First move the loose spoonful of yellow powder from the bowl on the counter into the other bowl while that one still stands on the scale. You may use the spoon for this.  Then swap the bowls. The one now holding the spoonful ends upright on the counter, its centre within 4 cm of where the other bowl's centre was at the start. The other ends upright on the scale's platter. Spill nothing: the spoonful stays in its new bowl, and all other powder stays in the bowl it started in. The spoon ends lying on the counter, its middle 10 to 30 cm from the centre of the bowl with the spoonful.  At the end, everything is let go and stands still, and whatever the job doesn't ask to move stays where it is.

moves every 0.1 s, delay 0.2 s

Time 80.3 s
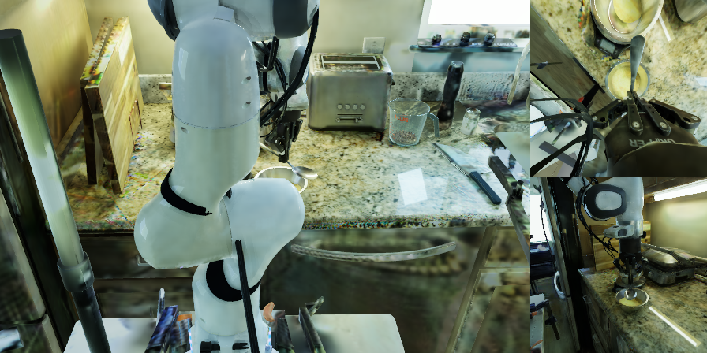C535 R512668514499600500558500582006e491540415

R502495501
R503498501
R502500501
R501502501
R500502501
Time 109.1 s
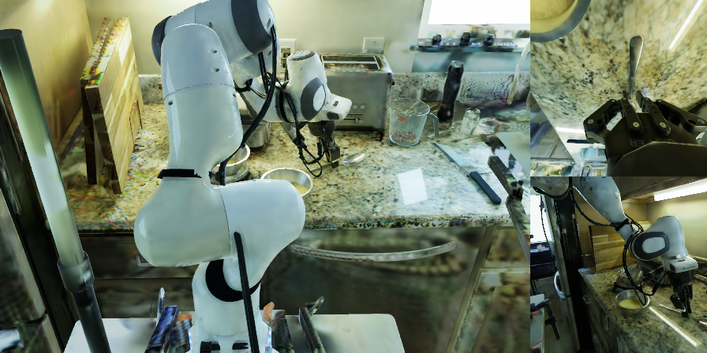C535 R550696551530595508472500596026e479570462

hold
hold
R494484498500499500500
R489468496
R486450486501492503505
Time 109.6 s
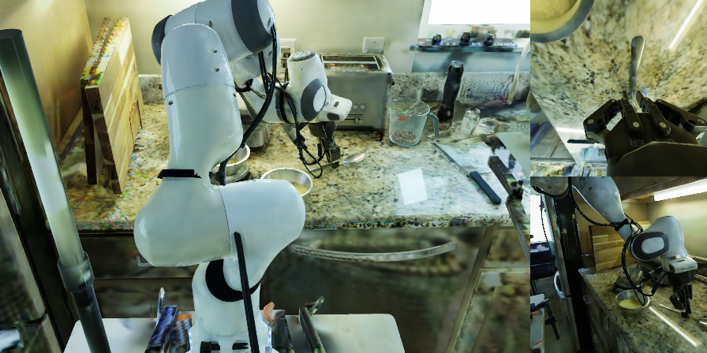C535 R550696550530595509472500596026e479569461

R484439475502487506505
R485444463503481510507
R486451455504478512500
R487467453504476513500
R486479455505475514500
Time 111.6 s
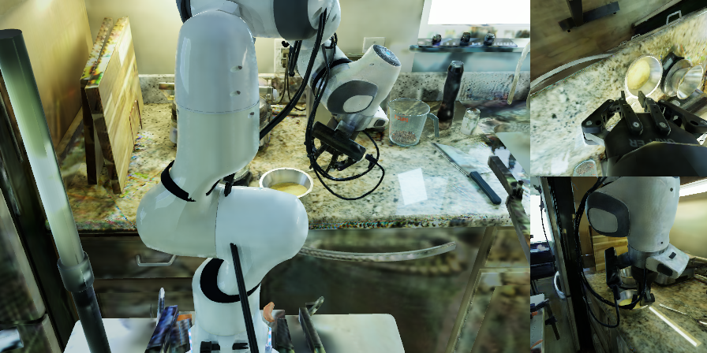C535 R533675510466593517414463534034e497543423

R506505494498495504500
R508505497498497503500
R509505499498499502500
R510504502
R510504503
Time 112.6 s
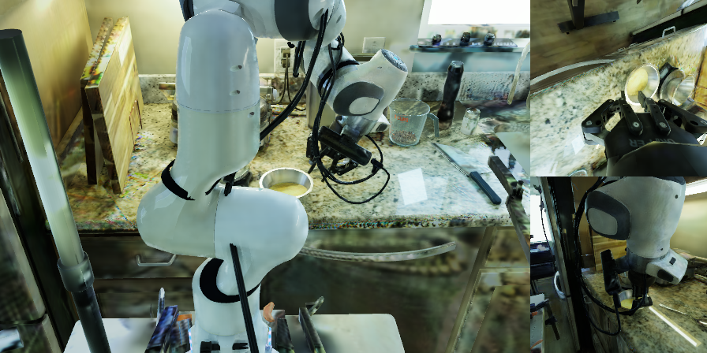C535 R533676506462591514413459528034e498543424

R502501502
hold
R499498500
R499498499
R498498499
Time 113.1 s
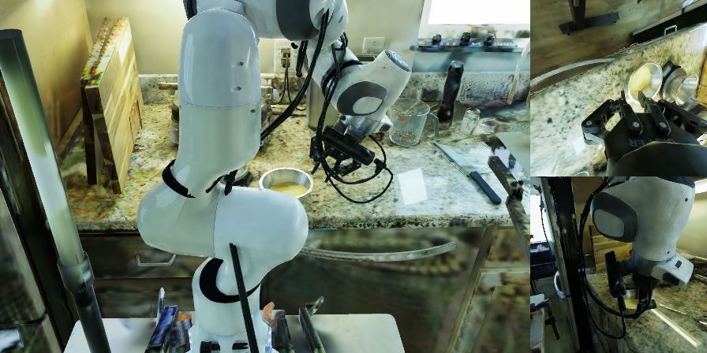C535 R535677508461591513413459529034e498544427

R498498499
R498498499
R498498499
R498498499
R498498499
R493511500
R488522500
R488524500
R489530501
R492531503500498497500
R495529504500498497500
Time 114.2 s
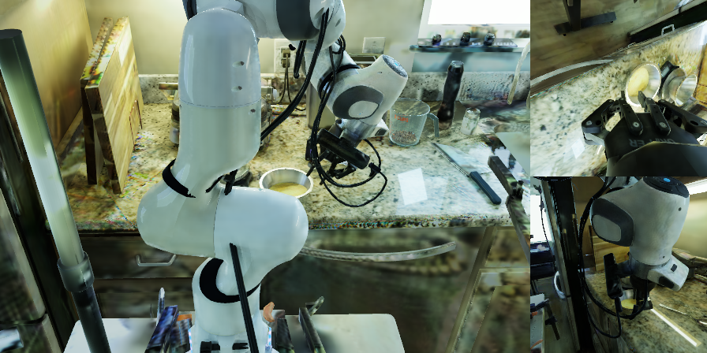C535 R531679507459590513415457530034e498545428

R497526503500498497500
R498523503500498497500
R500518503500498497500
R501514503501499497500
R502511503501499497500
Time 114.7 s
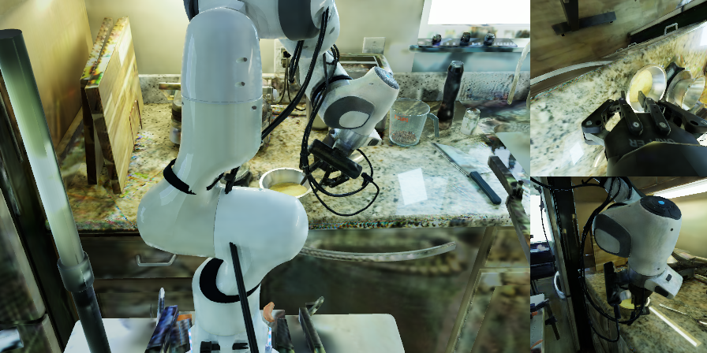C535 R528686508459590513415457530034e498546432

R503509503501499497500
R503509502501498497500
R503509502501498497500
R502508501
R501507500500499498466
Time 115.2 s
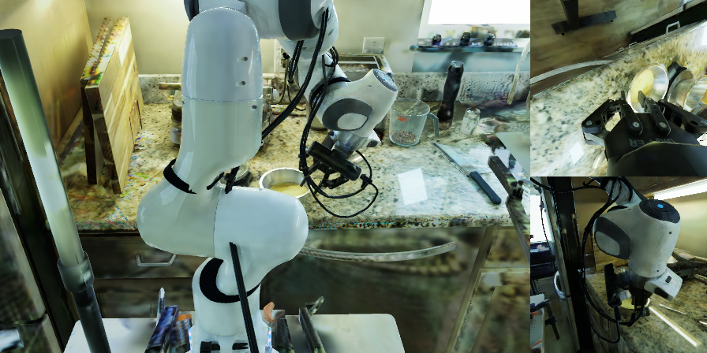C535 R528687508460591513414458530034e498547433

R500504500500499499466
R500501500500500500468
R500499500500500500477
R500498500500500500486
R500498500500500500491
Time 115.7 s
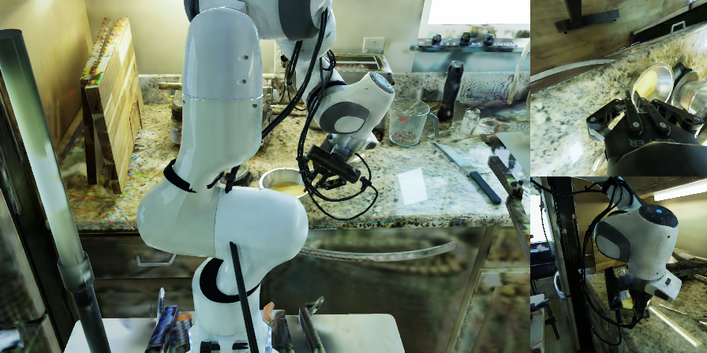C535 R528690509462591513413460529011e498548434

R500498500500500500491
R501498500500500500491
R500498500
R500498500
R500498500
R500498500
R500490500
R500482500
R500482500
R500484499
R499489498
R498493496
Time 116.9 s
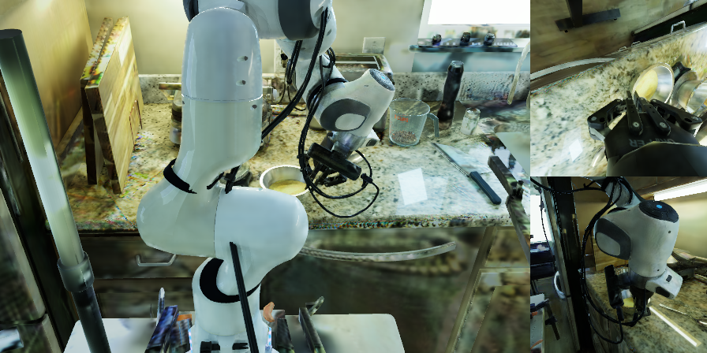C535 R529687509462592513413460527009e498547433

R497495496
R497497496
R497498498
R498500499
hold
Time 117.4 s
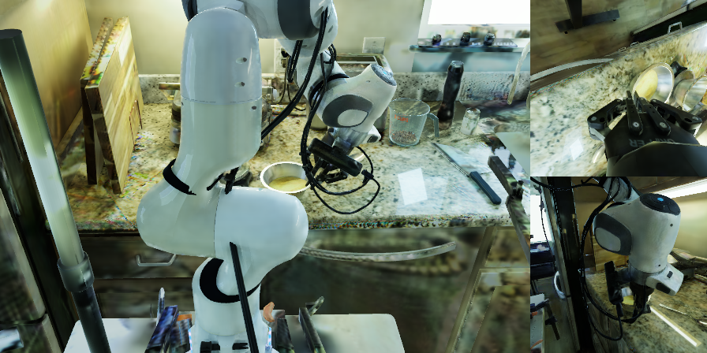C535 R529685509462592513413460529009e498546431

hold
hold
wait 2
R514500503
R528499506
R541499509
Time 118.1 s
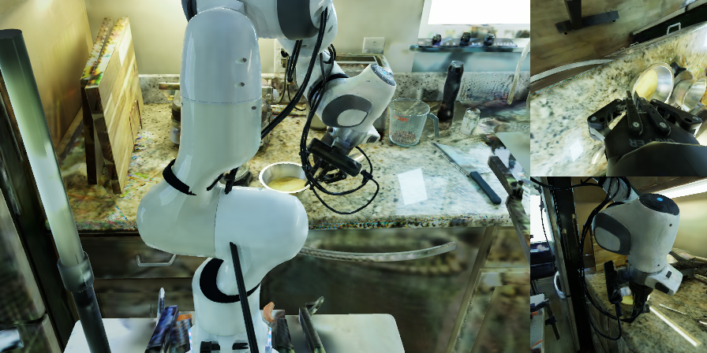C535 R529685508462591513413460529009e498546431

R551501513
R553504514
R554507514
R554509515
R552510515499497500491
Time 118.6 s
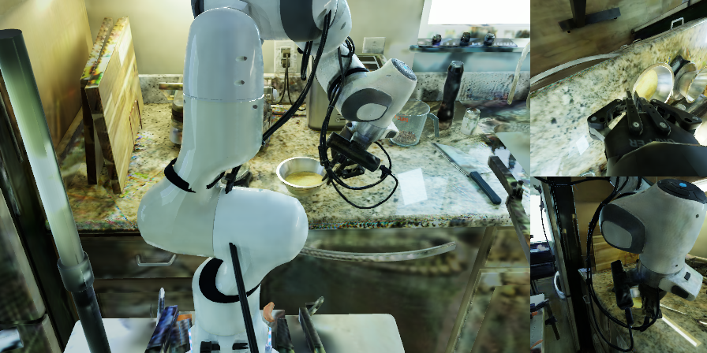C535 R541682510462591514414459531009e501548434

R550511515500497500491
R545512514500497500491
R540512513500497501491
R534512511500497501491
R528511510500496501491
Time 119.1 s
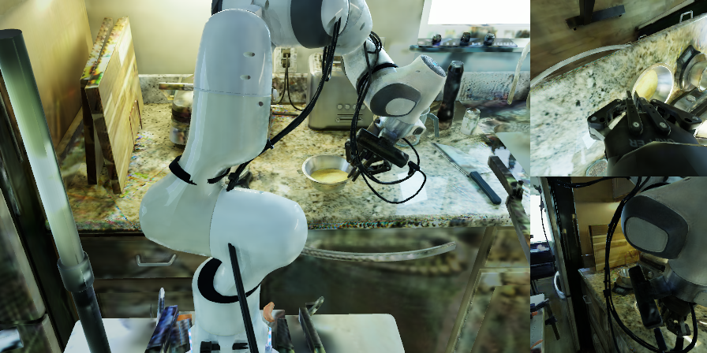C535 R557682513462592514414460532009e506553440

R521515509500496501491
R515517508500497501491
R511519506501497501491
R508520506501497501491
R507520506501497501491
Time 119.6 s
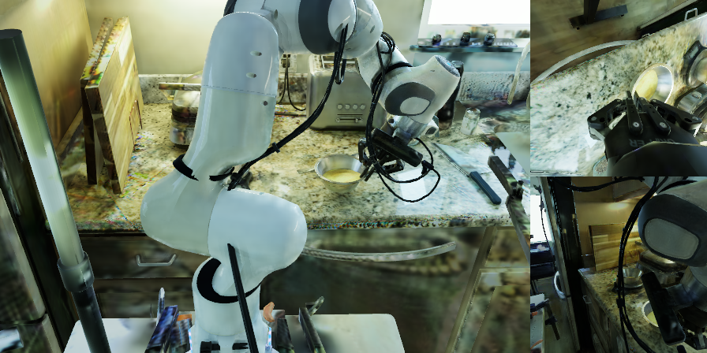C535 R564683515462592513414460532009e510557444

R507519507502498501491
R507517508502498501491
R507514508503498501491
R506512509503498501491
R505510509503498501491
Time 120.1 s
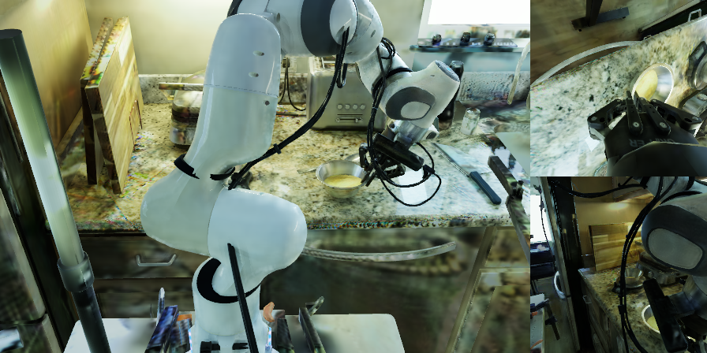C535 R565687514462592511413461531009e511559446

R504510509503498501491
R504510508503498501491
R504509507503499501491
R504507505
R503504503
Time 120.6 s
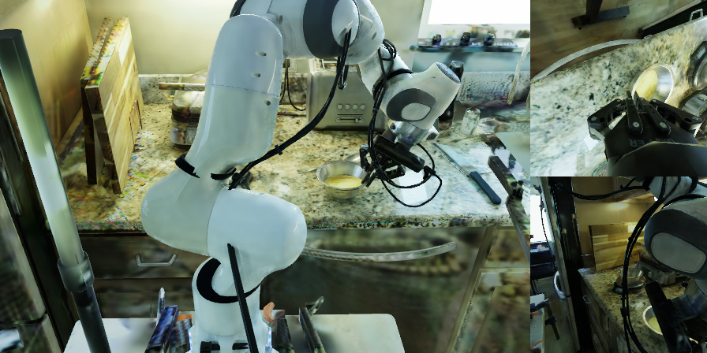C535 R566688516462592512413460530009e512561447

R501501502
hold
hold
hold
hold
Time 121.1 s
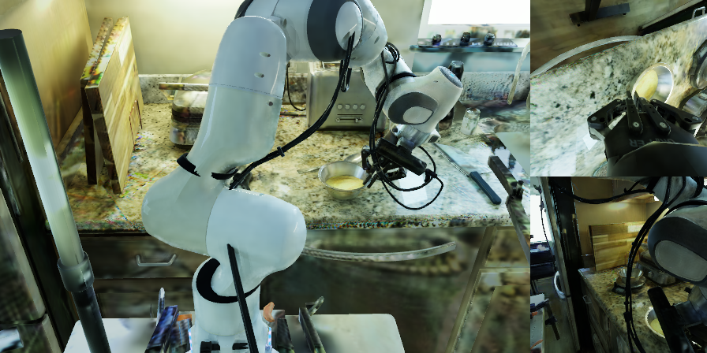C535 R567690517461591513413459529009e513562448

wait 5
R499500499500500500525
R499500499500500500525
R499500499500500500524
R499500499499500500516
R499500499499500500507
hold
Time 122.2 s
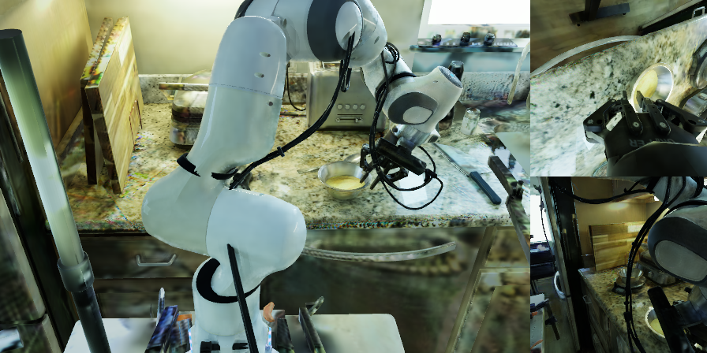C535 R567690517461591513413459529030e513562448

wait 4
R500500498
R500500498
R505485496
R510470495
R499453497
R486440501
R465439506
R449442507
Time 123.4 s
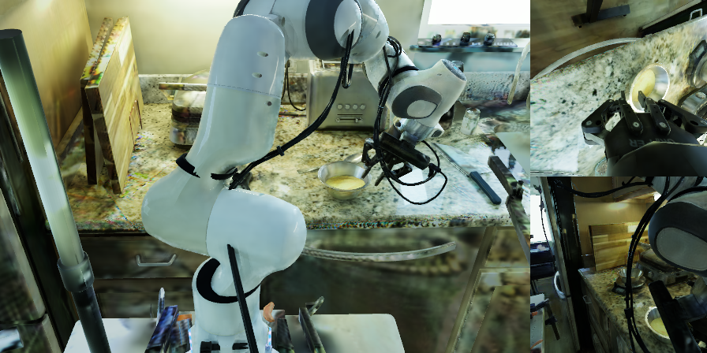C535 R568684516462592512413460529034e512560446

R442459505
R442472502
R447483501
R451492502
R453496503
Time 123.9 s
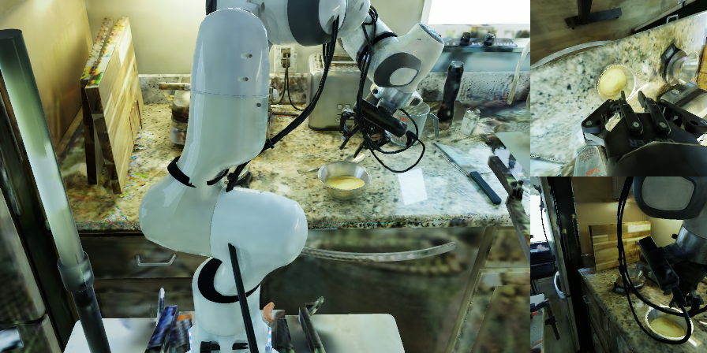C535 R551667521461591512413459529034e504550437

R453497504
R453497505
R453496505
R454495506
R454495506
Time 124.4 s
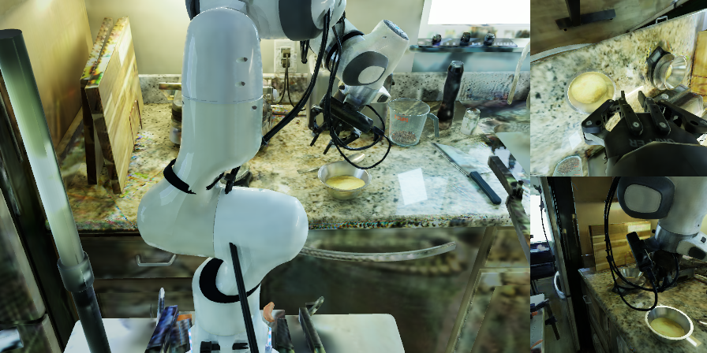C535 R533666524460591511414459529034e498546432

R454495506
R454496506
R454497507
R456498507
R461499507
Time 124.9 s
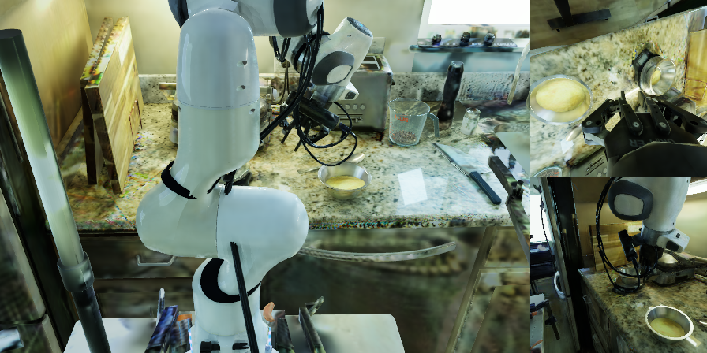C535 R515666527461591511413459529034e494544428

R471498506
R477499505
R481499505
R483499505502502501500
R484499505
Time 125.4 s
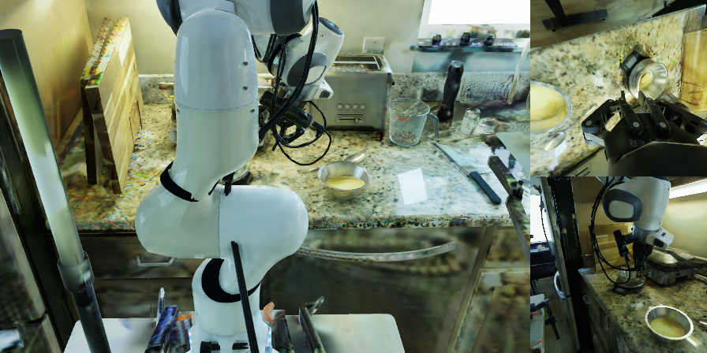C535 R501667529462592510413460528034e491543427

R486499505
R487499505
R488498505
R489498505
R489499505
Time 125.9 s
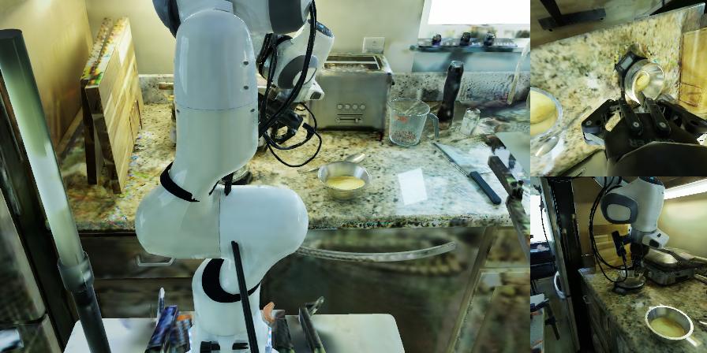C535 R496668530462592511413460528034e490543427

R492498504
R495498504
R497498503
R498497503
R498497503
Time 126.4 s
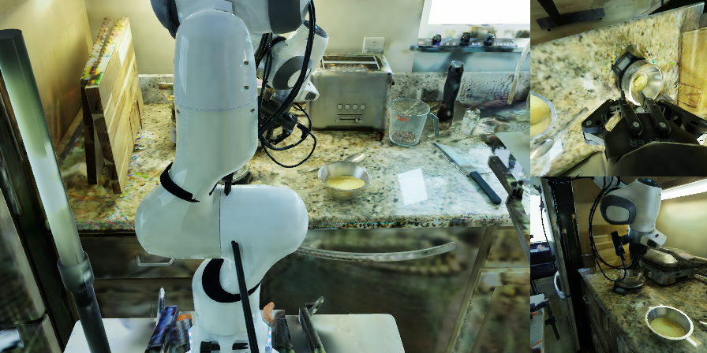C535 R494669530462592511413460528034e489543427

R498497503
R498497503
R499498502
R499498500
hold
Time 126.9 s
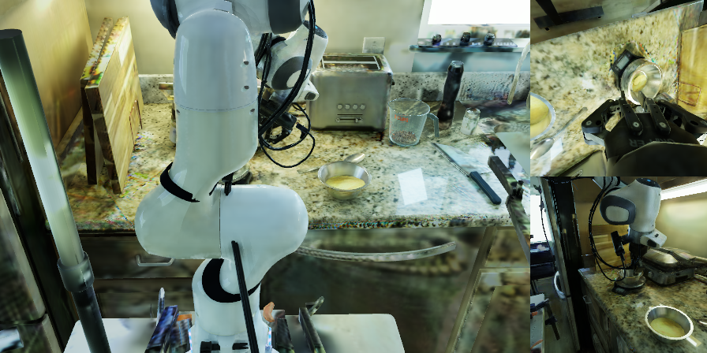C535 R493668531461591512413459529034e489543427

hold
hold
hold
hold
hold
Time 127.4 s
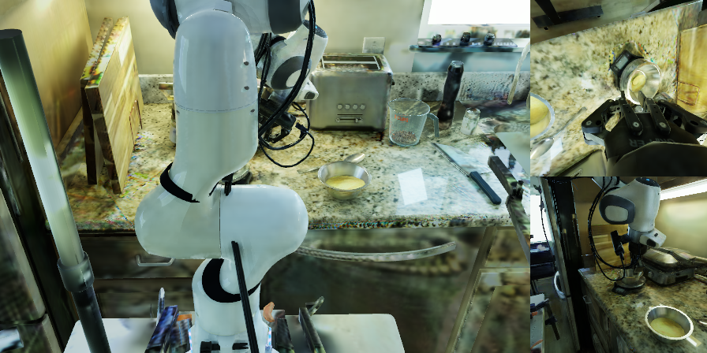C535 R493668531461591513413459529034e489543427

R495514503
R489526505
R489528505
R489533506
R492533507
R494529507
R495526507501497499500
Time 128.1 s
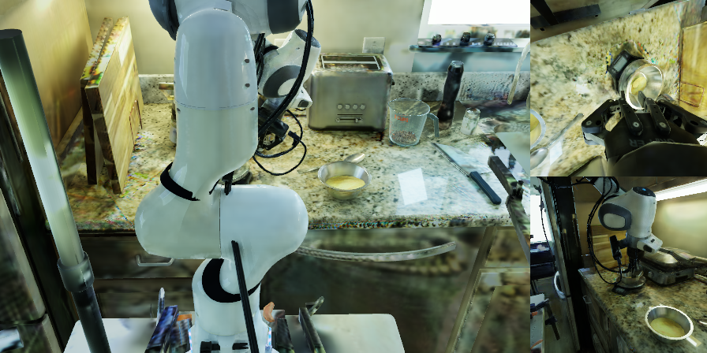C535 R489674531461591513414459531034e488544430

R495522508501497499500
R497516507501497499500
R498511507
R500508507
R500506507
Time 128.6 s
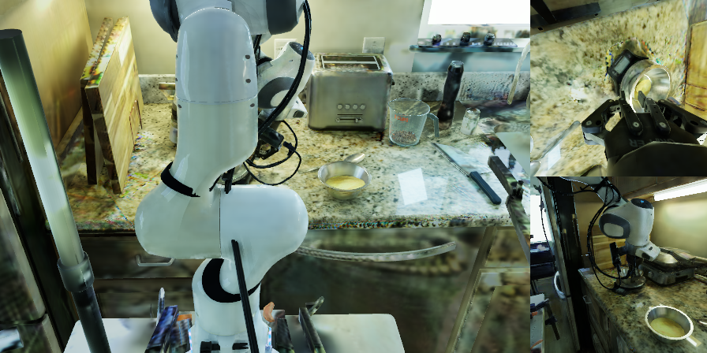C535 R487680531461591513414459531034e488546434

R500506507
R500506507
R501505506500498500466
R501504505500499500466
R502503504500499500469
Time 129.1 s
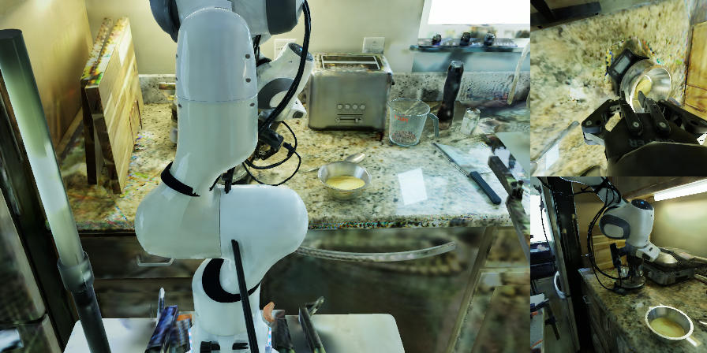C535 R487681532461591513414459530033e488547435

R501501501500500500477
R501499500500500500486
R500499498500500500491
R500499498500500500491
R500499498500500500491
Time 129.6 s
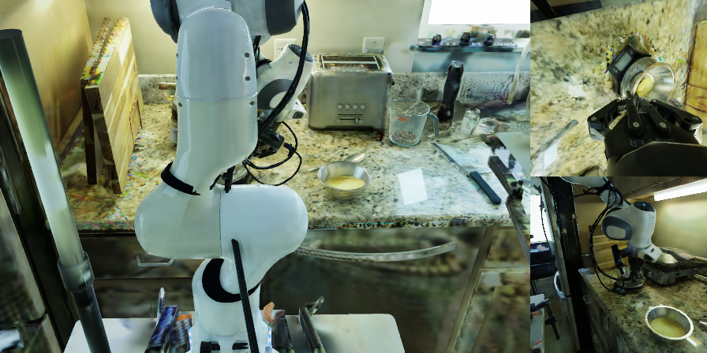C535 R487682533462591513413460529009e487548437

R500499498
R500499498
R500499498
R500499498
R500490498
R500481498
R499481498
R498483497
R498487496
R498491495
R499494494
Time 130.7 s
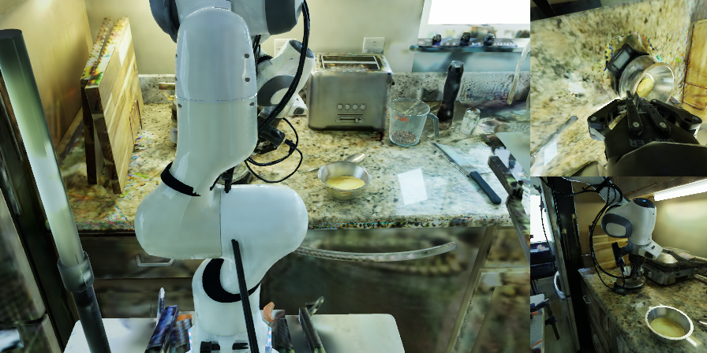C535 R487680534462591514413459528009e487547435

R499495495
R499496496
R499497497
R500499498
hold
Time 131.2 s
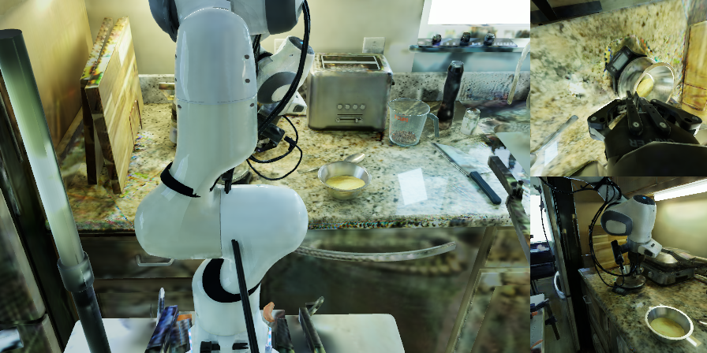C535 R487678533462591513413460529009e487546434

hold
hold
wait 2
R512501494
R525501487
R536501479
